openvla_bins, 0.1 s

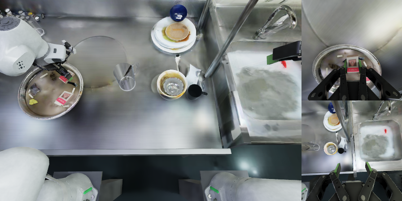R 362 -109 407, -1 -4 100, 100 2 1, 88. L -432 -128 782, 1 30 95, 78 59 -19, 40. Camera 699, 0 -43 -90

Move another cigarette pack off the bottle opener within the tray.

128 128 128 128 128 128 255 128 128 128 128 128 128 0
